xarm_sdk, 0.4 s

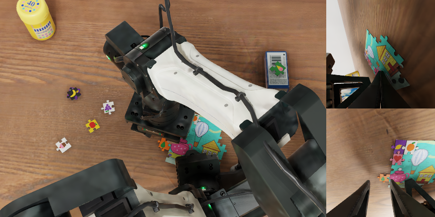R 311 64 31, -7 4 -100, -26 -97 -2, 35. L 279 10 12, 79 17 -59, -58 -11 -81, 0. Camera 5 1 850, 39 7 -92, 6 -100 -5
right.set_servo_cartesian([311.0, 64.3, 30.6, -178.8, 4.4, -14.8])
right.set_gripper_position(324)
left.set_servo_cartesian([278.5, 9.8, 11.9, -126.0, 0.9, -78.2])
left.set_gripper_position(0)

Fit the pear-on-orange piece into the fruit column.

right.set_servo_cartesian([310.2, 65.1, 23.8, -178.1, 4.4, -14.7])
right.set_gripper_position(0)
left.set_servo_cartesian([264.1, 13.2, -14.0, -132.3, 3.1, -80.5])
